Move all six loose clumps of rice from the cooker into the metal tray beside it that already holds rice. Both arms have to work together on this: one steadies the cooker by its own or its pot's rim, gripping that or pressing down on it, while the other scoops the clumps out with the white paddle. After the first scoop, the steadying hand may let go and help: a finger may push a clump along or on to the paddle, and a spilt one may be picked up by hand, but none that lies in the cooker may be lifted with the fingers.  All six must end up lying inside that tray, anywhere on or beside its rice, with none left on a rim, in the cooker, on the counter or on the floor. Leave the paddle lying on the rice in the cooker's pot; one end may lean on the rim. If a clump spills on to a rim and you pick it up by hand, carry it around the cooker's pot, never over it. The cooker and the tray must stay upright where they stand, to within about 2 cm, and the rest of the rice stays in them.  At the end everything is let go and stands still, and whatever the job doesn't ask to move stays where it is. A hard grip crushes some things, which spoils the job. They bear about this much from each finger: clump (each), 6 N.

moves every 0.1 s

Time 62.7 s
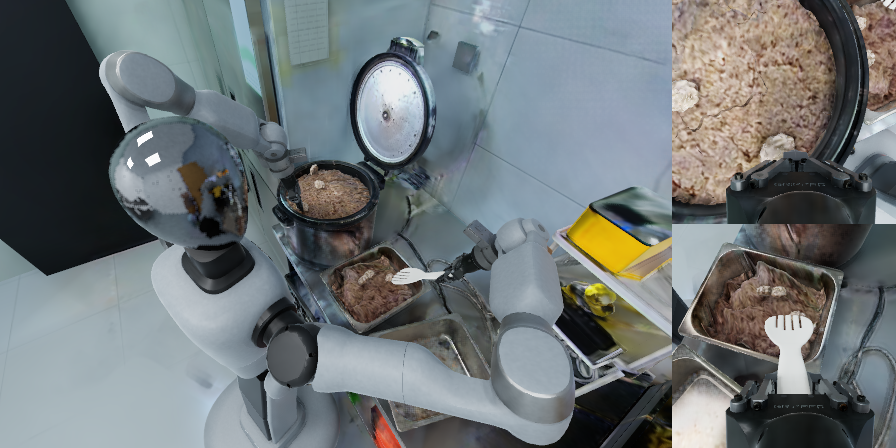C546 R576694377468590529568500574034e563612275 L469690445522598502511499401000e397556403

R492464499512505511490e492503474 L496501530
R482465497513506512490e490507467 L497500532
R475467496513506512490 L497500532e510504511
R469470497514506512490 L497500532e512503510
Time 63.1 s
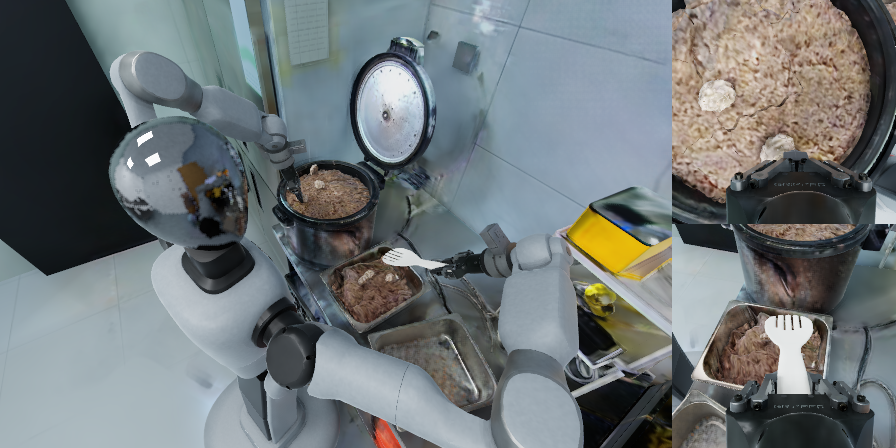C546 R568680377456576548574500567034e559617262 L468690457522597501511499401000e399558408

R467470499514506512490 L495500532
R463473505513505511490 L496500532
R461477511511505509490 L496501532
R457484523507504506490 L497500528
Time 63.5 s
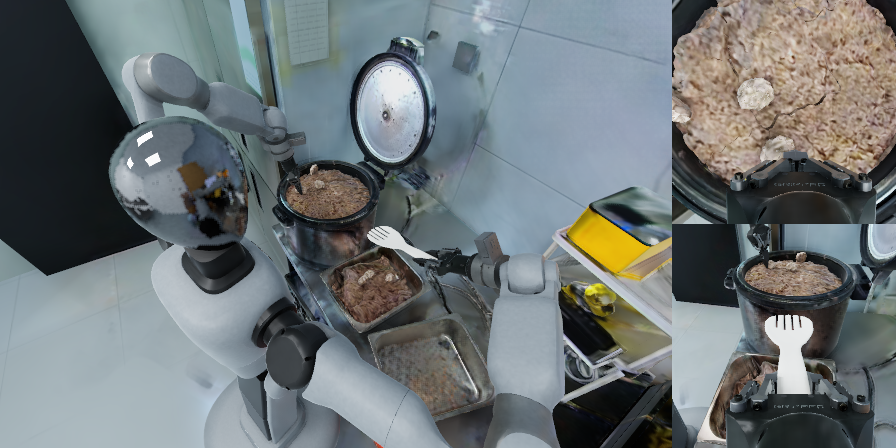C546 R556670379451560563579501561034e555625250 L467690468522598501511499401000e401560413

R455489532504504503490 L498500524e511504508
R452495540500504500490 L498500517e511502503
R451500544498503498490 L497501511
R450501546497502498490 L499490503
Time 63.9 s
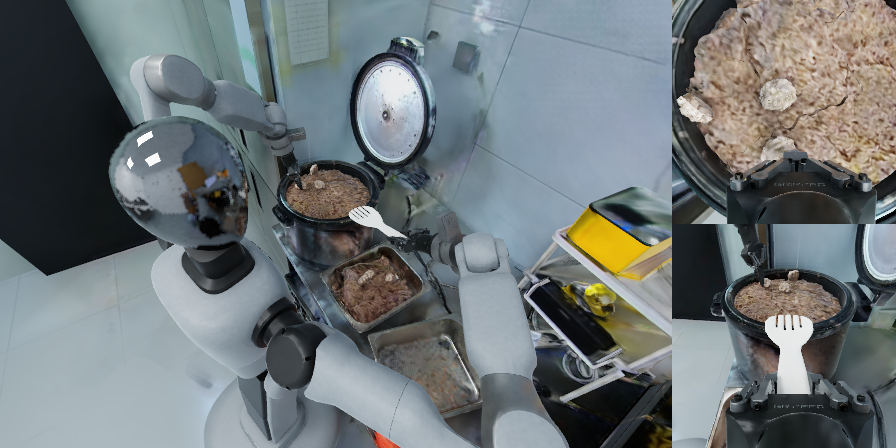C546 R537667398456558569585501553034e558620258 L466689475522598501511499401000e403561415

R451502546497503498490 L500479498
R452502547497503497490 L496473495501499494500
R451502547497503498490 L490475493502499488500
R454502545497503498490 L479489488502498480500
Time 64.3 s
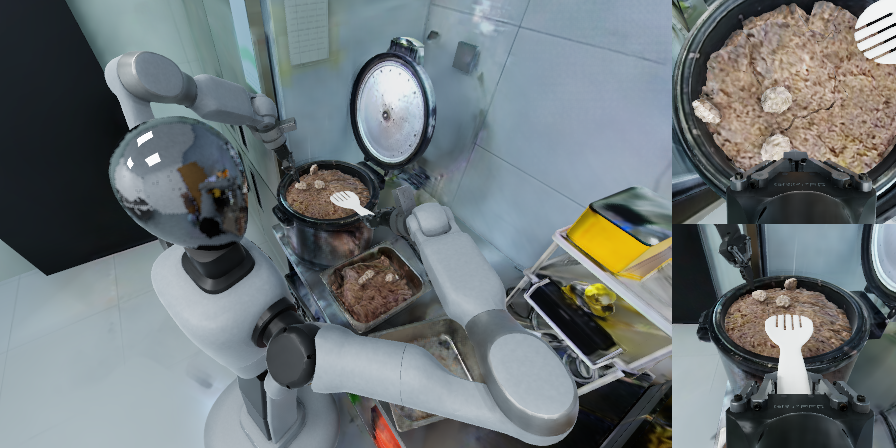C546 R518666419463561570588501547034e562608277 L464679474535594504511500401000e391560409

R456503542497503497490e497464561 L474500486503498473500
R465503532497503497490e492466550 L469508481502498471500
R474504523497503497490 L471507479501498470500
R485503514498503498490 L477508483501498476500
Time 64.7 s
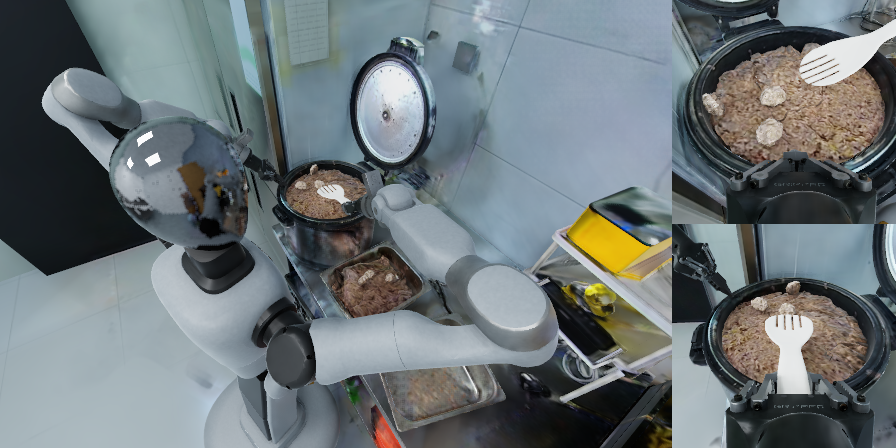C546 R506668430468565569591501542034e560597295 L453679469569572510513500401000e359569403

R490501509 L482510488501498482500
R497501504e492485508 L492509493500499490500
R499500502e491484504 L497511497499499497500
R503500501 L500507499
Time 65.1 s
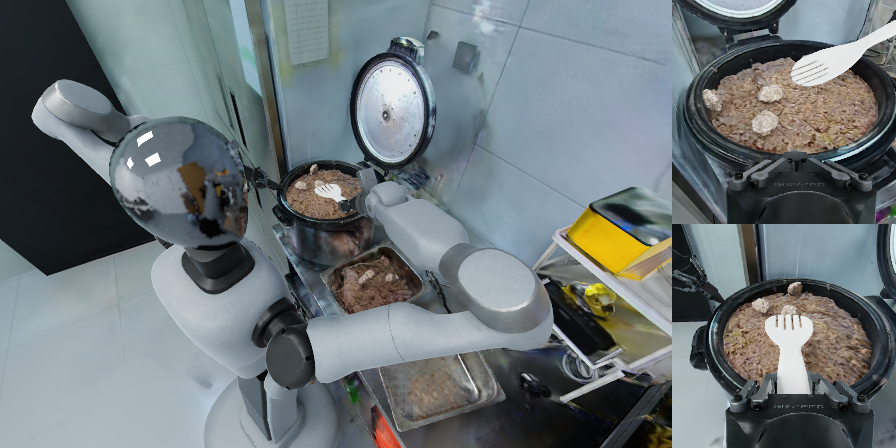C546 R504668432469566569591500541034e558593298 L449682467577563511515500401000e351574403

R502500501 L499508498
R502499501 L500507498
R501499501e494490502 L500507499
Re494490502 L500505499
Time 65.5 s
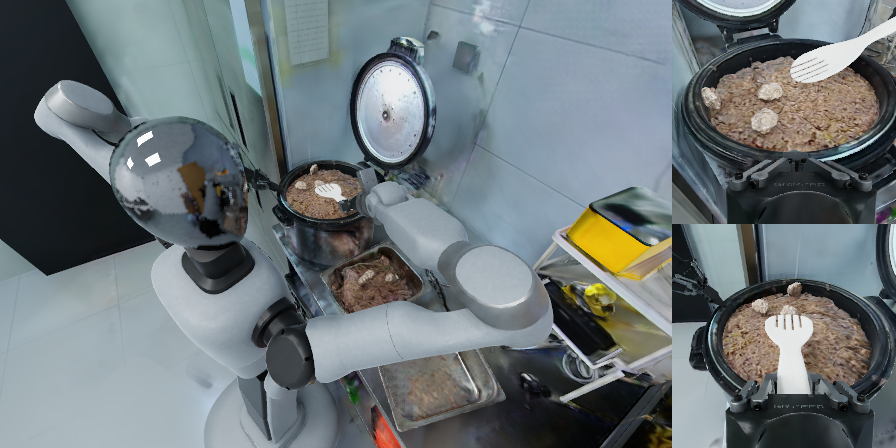C546 R504668432468565569591500541034e557591298 L450684467578562511515500401000e351575404

L498505498
L498505498
L498505498
L498505498
L498505498
L498505498
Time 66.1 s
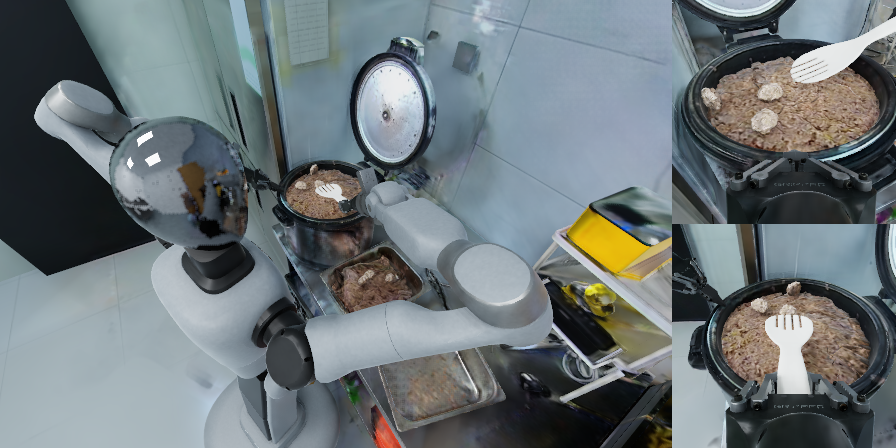C546 R504668432469566569591500541034e556590299 L450684467578562511514500401000e351575404

L498505498
L498505498
L498505498
R498499506 L498505498
R497498512499500500490 L498505498
R492495525498500499490 L498505498
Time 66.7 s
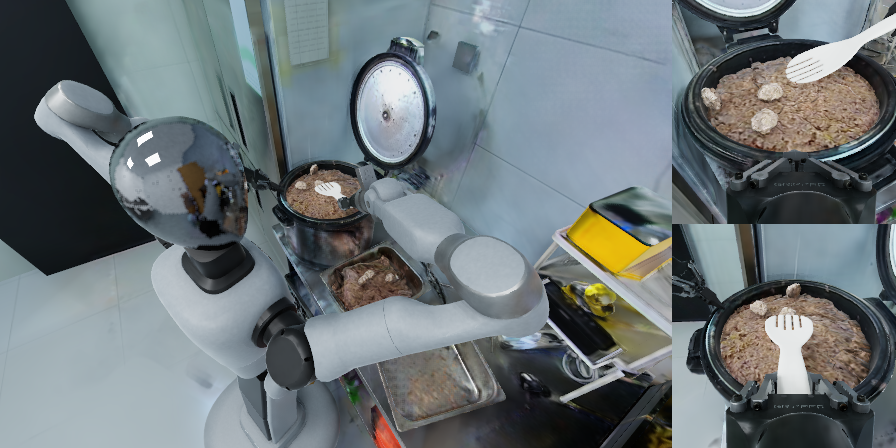C546 R503668434469566568591500541034e556589301 L450684467578562511514500401000e351575404

R489493536497500499490e484483541 L498505498
R486492543497500498490e479482547 L498505498
R488492545497500497490 L498505498
R487491546497500498490 L498505498
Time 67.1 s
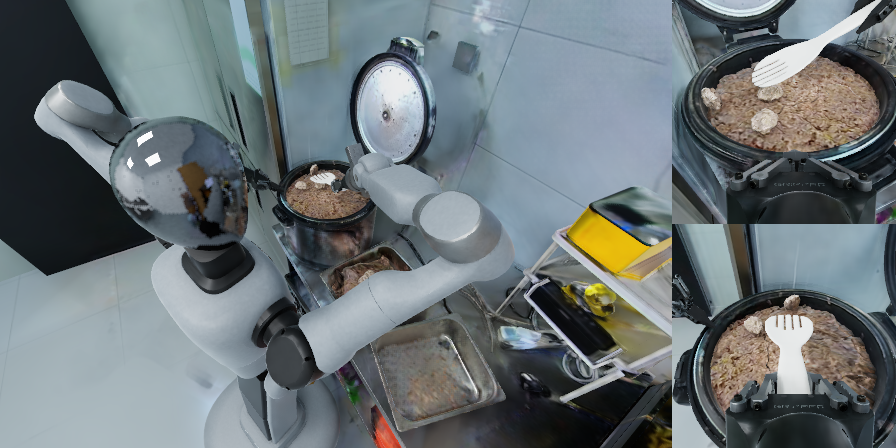C546 R497665452470570564591500541034e547583321 L450684467578562511514500401000e351575404

R487491546497501499490 L498505498
R487491546498501499490 L498505498
R486491546498500498490e472498544 L498505498
R490498535e477500534 L498505498
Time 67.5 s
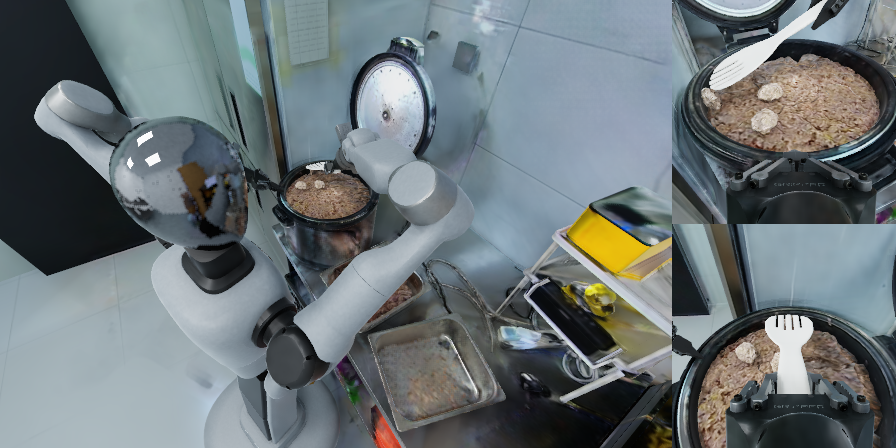C546 R492662467472573562591501541034e539582337 L450684467578562511514500401000e351575404

R494504525499500499490 L498505498
R498512513 L498505498
R498514508 L498505498
R502510499 L498505498
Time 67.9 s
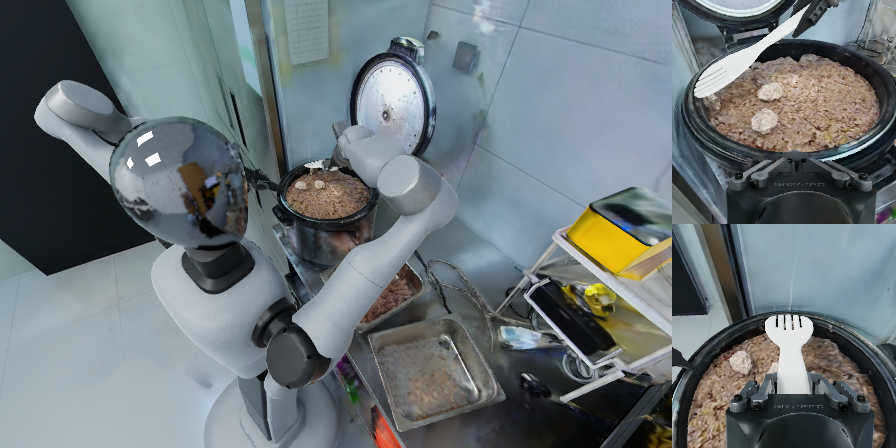C546 R490665474472574561591500541034e535584344 L450684467578562511514500401000e351575404

R504506493 L498505498
R506504489 L498505498
R506504488 L498505498
R507503486 L498505498
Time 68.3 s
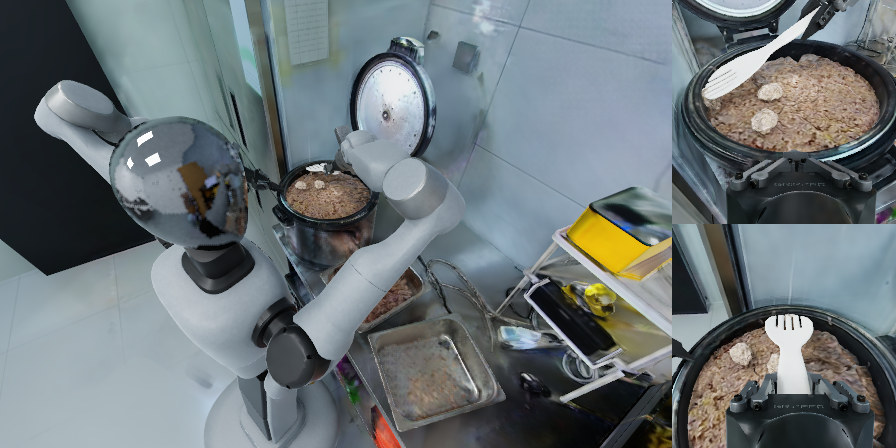C546 R492666471472574561591501541034e537584341 L450684467578562511514500401000e351575404

R507503485 L498505498
R508502483 L498505498
R508502481 L498505498
R510497475501500501490 L498505498
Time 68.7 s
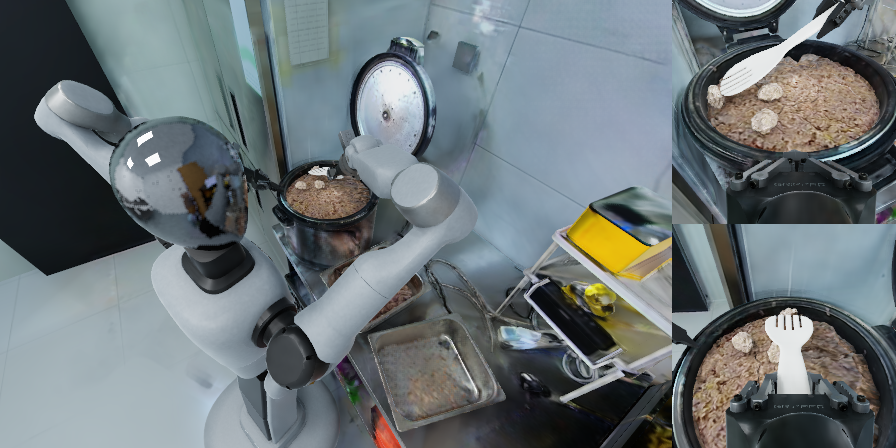C546 R495666464472574562591501541034e541583334 L450684467578562511514500401000e351575404

R512491471503500501490 L498505498
R512495464503501501490 L498505498
R508501458503502501490 L498505498
R505508453503502502490 L498505498
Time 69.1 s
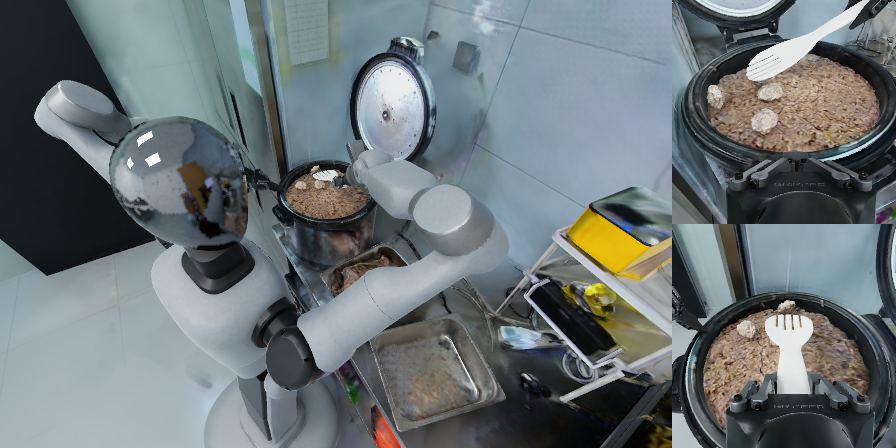C546 R500664450472569566592500539034e546582318 L450684467578562511514500401000e351575404

R503509451503502502490e510499453 L498505498
R503510455502502501490e508500458 L498505498
R502508460502501501490 L498505498
R501506473 L498505498
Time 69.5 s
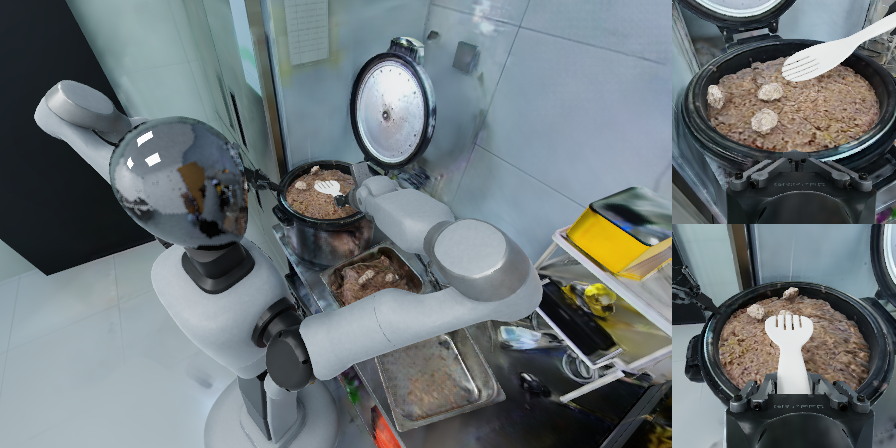C546 R501667434472566570593501536034e550582303 L450684467578562511514500401000e351575404

R501505483 L498505498
R500502493 L498505498
R500501497 L498505498
L498505498
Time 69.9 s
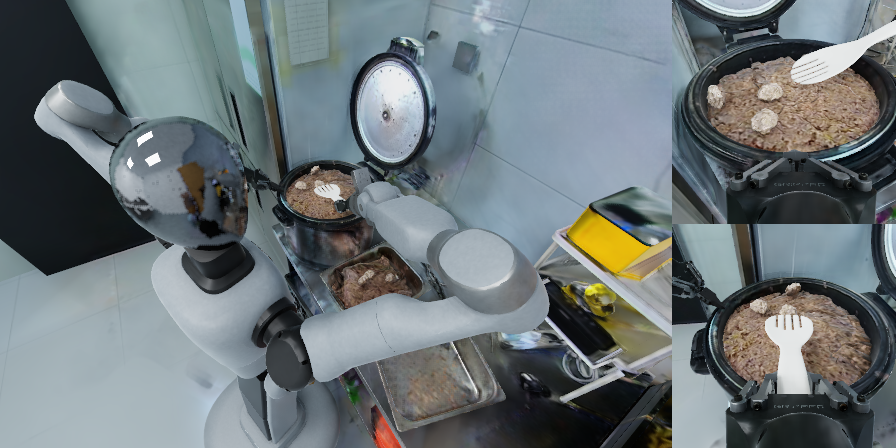C546 R501668431472566570593501536034e551583300 L450684467578562511514500401000e351575404

L498505498
L498505498
L498505498
L498505498
L498505498
R498499506 L498505498
R497499512 L498505498
R493497528499500500490 L498505498
R490496540498500499490 L498505498
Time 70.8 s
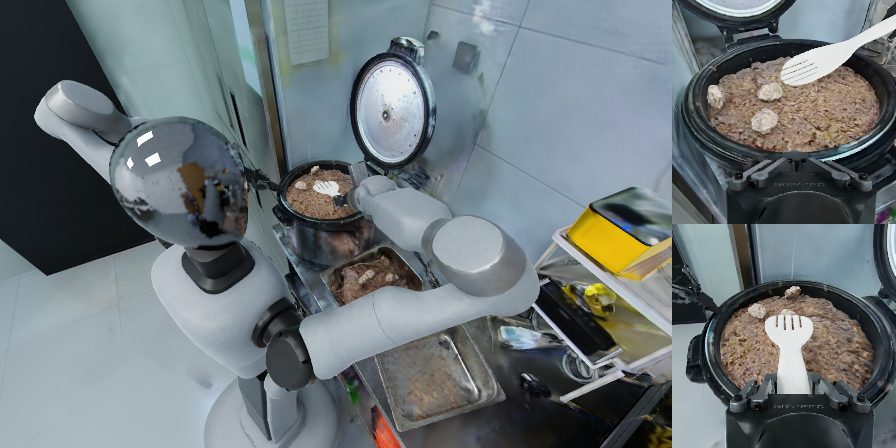C546 R500668436472567569593501536034e550582305 L450684467578562511514500401000e351575404

R488494547 L498505498
R488494549498499499490 L498505498
R488495550 L498505498
R488493552499499499490 L498505498
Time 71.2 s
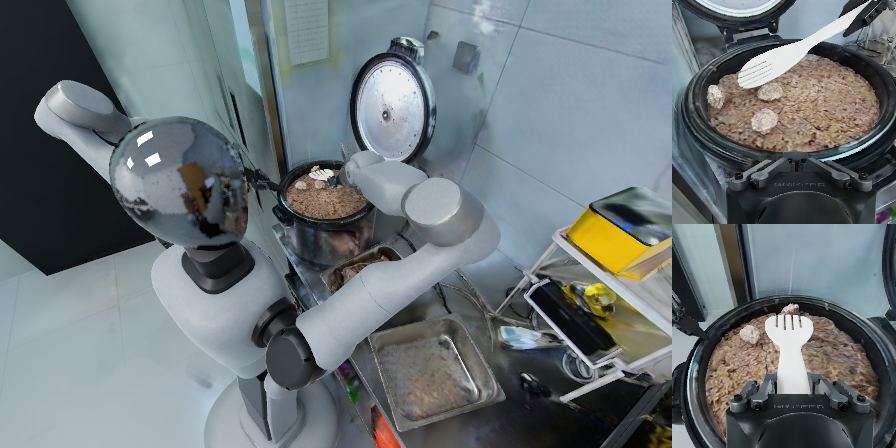C546 R495665457473570566593500538034e543581326 L450684467578562511514500401000e351575404

R488496546498499499490 L498505498
R489497542 L498505498
R493505526e496512525 L498505498
R497512512e504513514 L498505498
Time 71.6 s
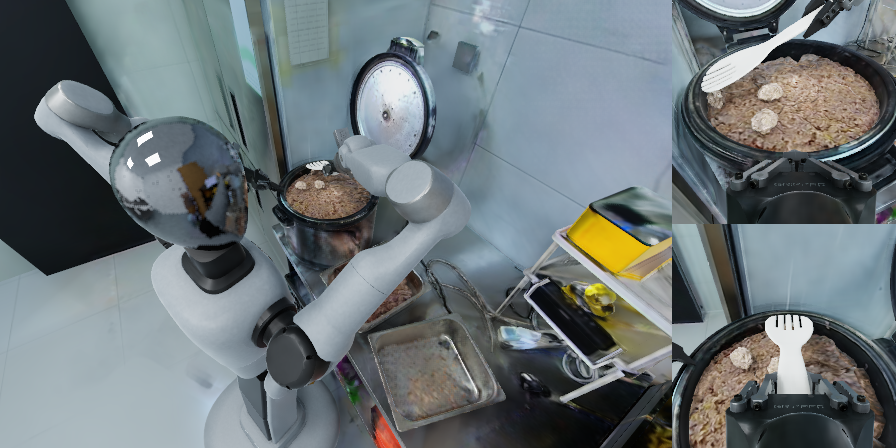C546 R491666470473571566592499538034e539583339 L450684467578562511514500401000e351575404

R499513503 L498505498
R498509501 L498505498
R500506497 L498505498
R502506492 L498505498
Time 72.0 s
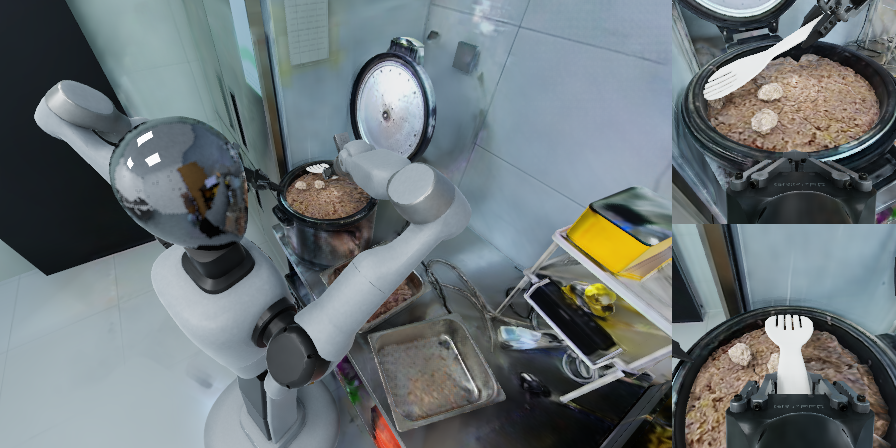C546 R491669470473570566592500538034e540585340 L450684467578562511514500401000e351575404

R505504490 L498505498
R505504489e509504491 L498505498
R505504487e510504490 L498505498
R504504485 L498505498
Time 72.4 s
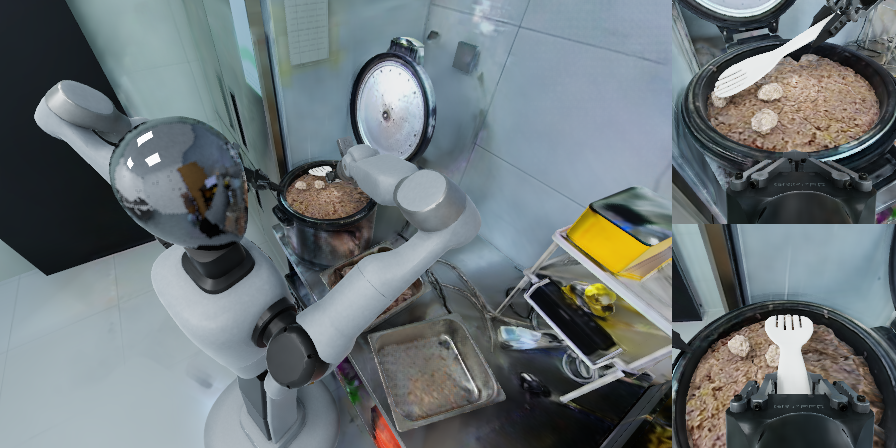C546 R494670466473570566592500538034e543586335 L450684467578562511514500401000e351575404

R504503484 L498505498
R505501484 L498505498
R508491482 L498505498
R509483478 L498505498
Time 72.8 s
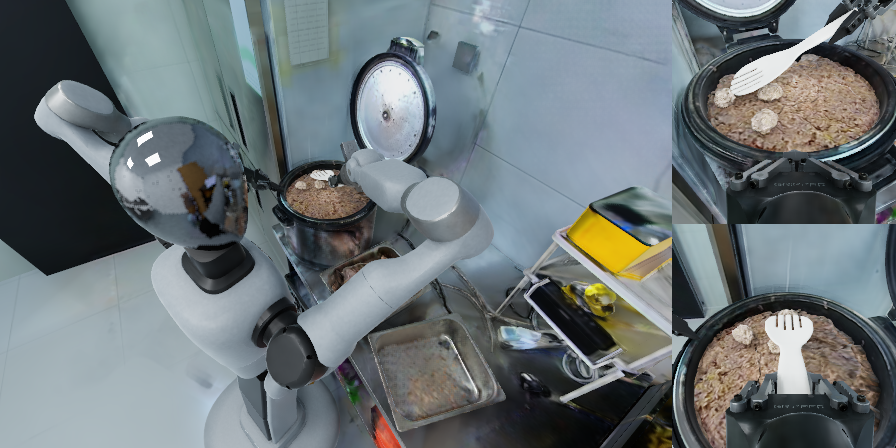C546 R497668459473571565592500538034e546585328 L450684467578562511514500401000e351575404

R507486470502501501490 L498505498
R505493463503502501490 L498505498
R501504454502503501490 L498505498
R499507452502504502490e507497456 L498505498
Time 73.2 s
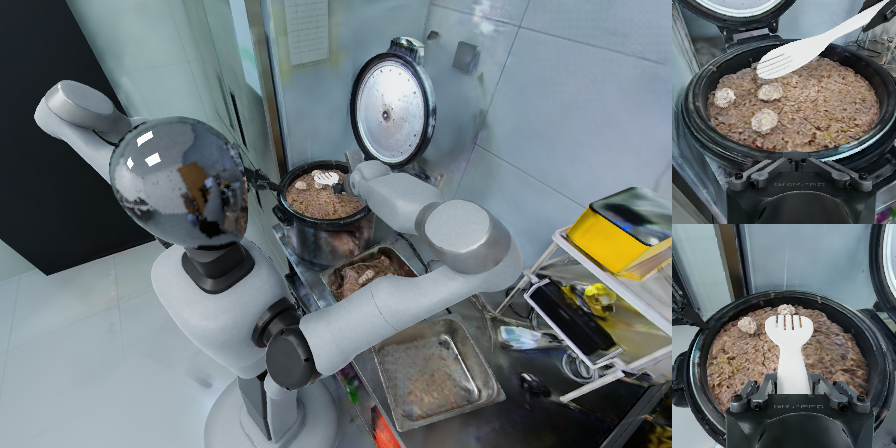C546 R499665444475567570594499534034e550583313 L450684467578562511514500401000e351575404

R497509455501503502490e506499460 L498505498
R499508461501502501490 L498505498
R499505473501502501490 L498505498
R499504482 L498505498
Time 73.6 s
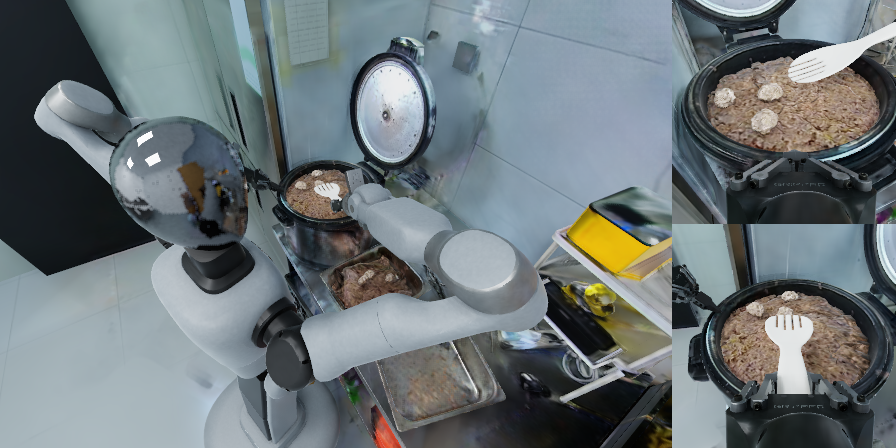C546 R499668432477566572595500531034e552584300 L450684467578562511514500401000e351575404

R498501492 L498505498
R499500498 L498505498
L498505498
L498505498
L498505498
L498505498
L498505498
L498505498
R500505500 L498505498
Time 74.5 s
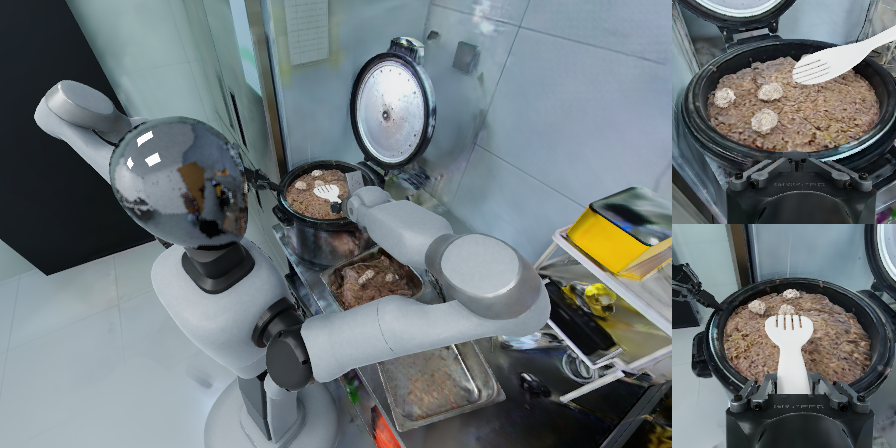C546 R499668430477566572595500531034e552584299 L450684467578562511514500401000e351575404

R500510501498500499490 L498505498
R500519500495500498490 L498505498
R500522501495500498490 L498505498
R501521502495500499490 L498505498
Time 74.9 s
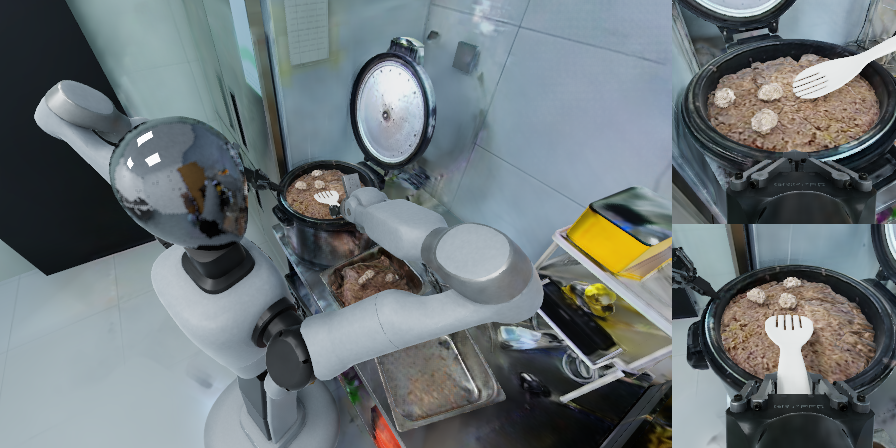C546 R499673430478569569595500531034e551584303 L450684467578562511514500401000e351575404

R500519502496500499490 L498505498
R501512501 L498505498
R501509498 L498505498
R501502499 L498505498
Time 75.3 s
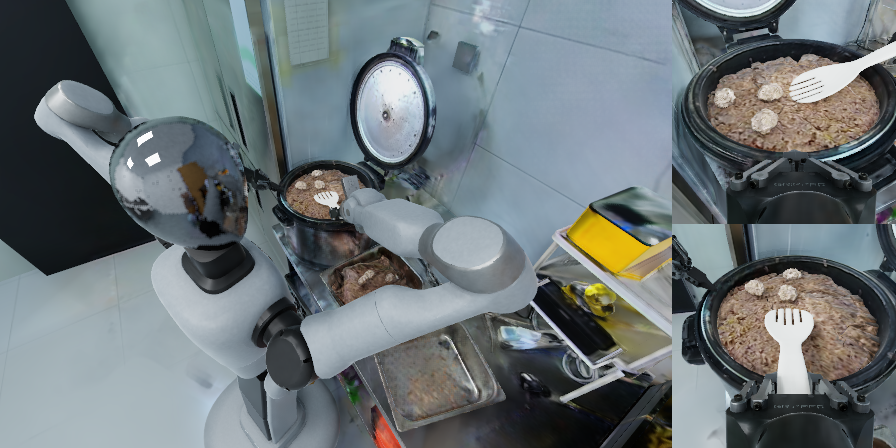C546 R499678431479571567595500531034e551584307 L450684467578562511514500401000e351575404

R500499499 L498505498
R500499501 L498505498
R499499504 L498505498
R496500510 L498505498
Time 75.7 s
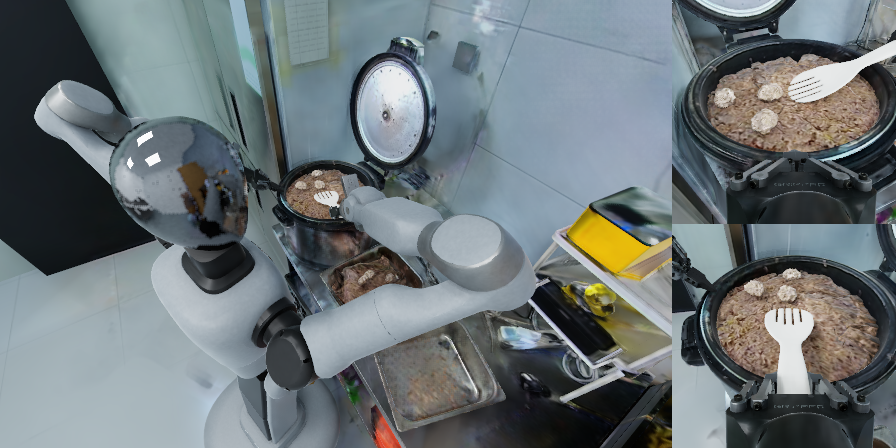C546 R498677432479572567595500531034e550583309 L450684467578562511514500401000e351575404

R494500515 L498505498
R490500522500501500490 L498505498
R487500527500502500490 L498505498
R485500529500503500490 L498505498
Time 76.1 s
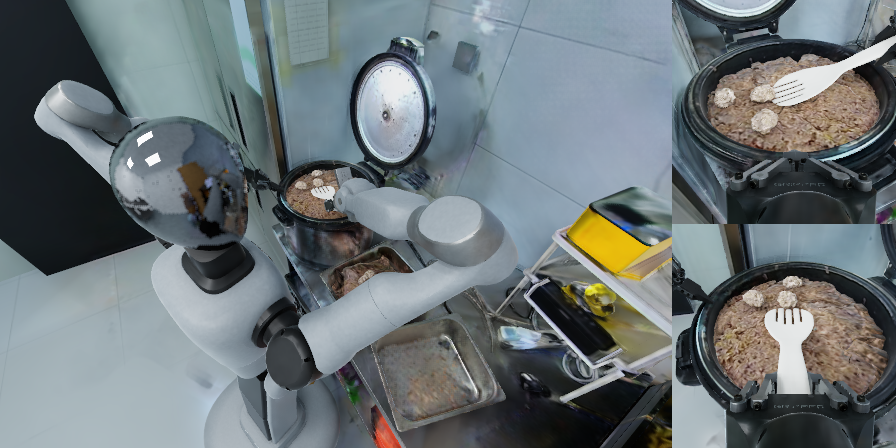C546 R494677441480572567596500528034e548582318 L450684467578562511514500401000e351575404

R486500529500504500490 L498505498
R487500524 L498505498
R489500520500502500490 L498505498
R495500514500501499490e502509514 L498505498
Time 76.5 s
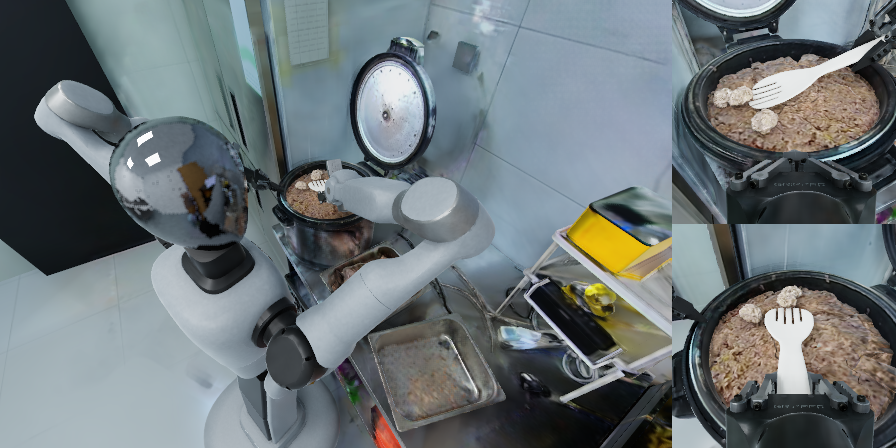C546 R490677449483572567597499525034e544582328 L450684467578562511514500401000e351575404

R496499509501499497490e505510509 L498505498
R499500504 L498505498
L498505498
L498505498
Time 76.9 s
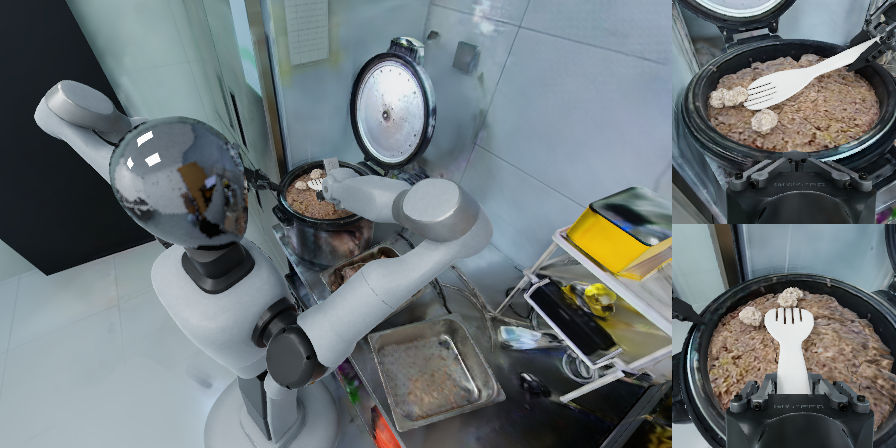C546 R489677451484572568597497525034e545585330 L450684467578562511514500401000e351575404

L498505498
L498505498
L498505498
L498505498
L498505498
R499500502 L498505498
R499501504 L498505498
R498502504501500500490 L498505498
R499503504e506509504 L498505498
R498503504501499499490e507511505 L498505498
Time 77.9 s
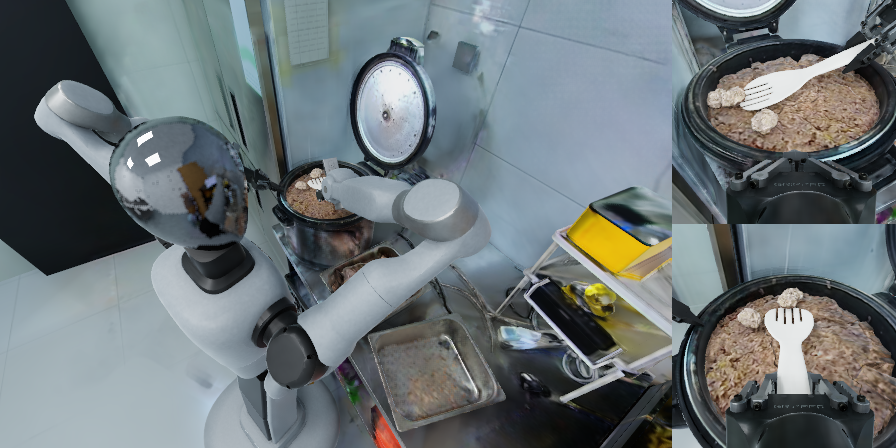C546 R489678453485571568597496525034e545586331 L450684467578562511514500401000e351575404

R498502504 L498505498
R499501503 L498505498
R499501504 L498505498
R498501505 L498505498
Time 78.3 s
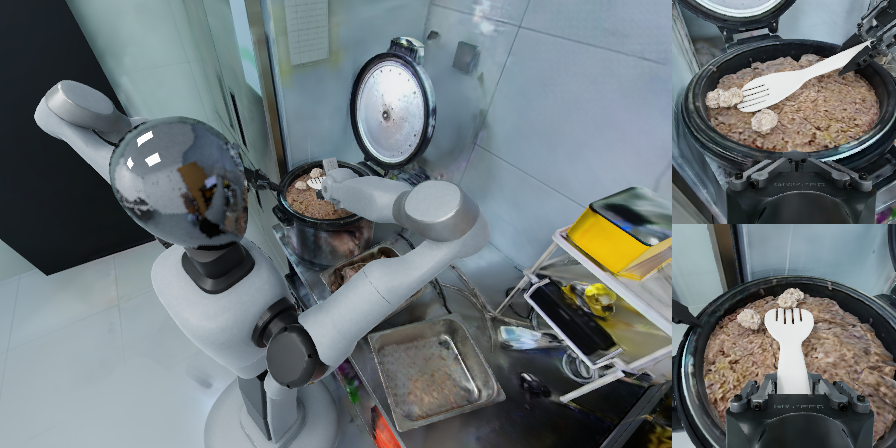C546 R489679454485571569596496526034e546588333 L450684467578562511514500401000e351575404

R498501505e504508505 L498505498
R498501505e505510505 L498505498
R498501505 L498505498
R499501505 L498505498
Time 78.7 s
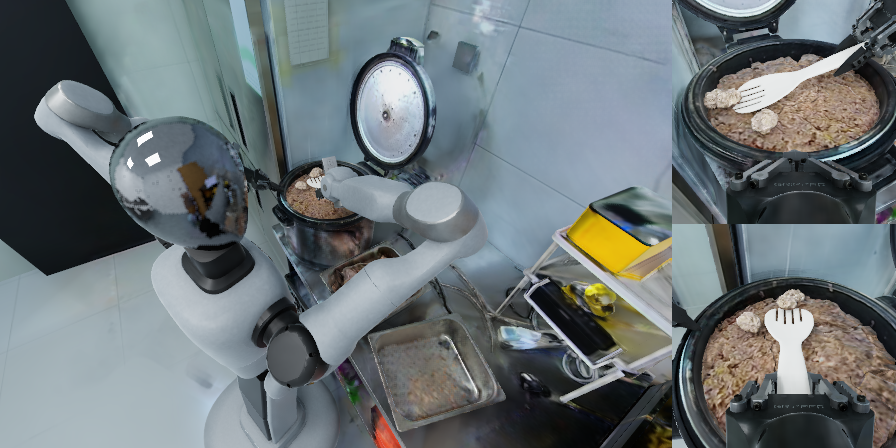C546 R488679456484571569596496526034e547591335 L450684467578562511514500401000e351575404

R499501503 L498505498
R499501503 L498505498
R498501504 L498505498
R498501505 L498505498
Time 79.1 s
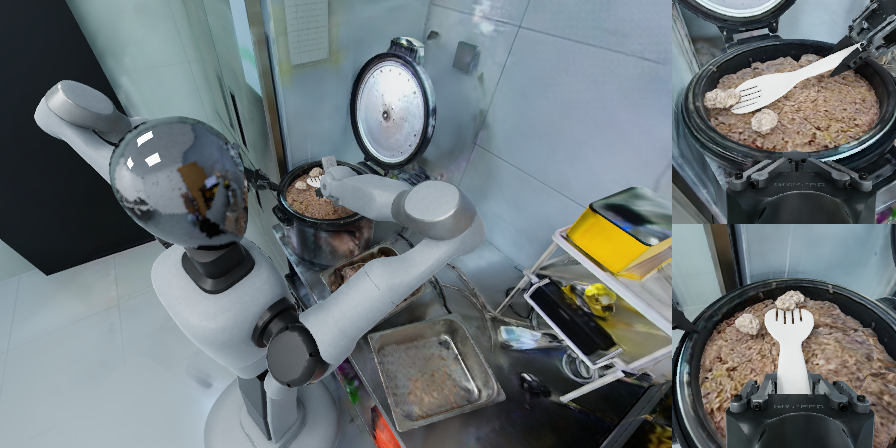C546 R488679458485571569597496526034e547591336 L450684467578562511514500401000e351575404

R498501504e503508504 L498505498
R498501503e504508503 L498505498
R498501504 L498505498
R499501504 L498505498
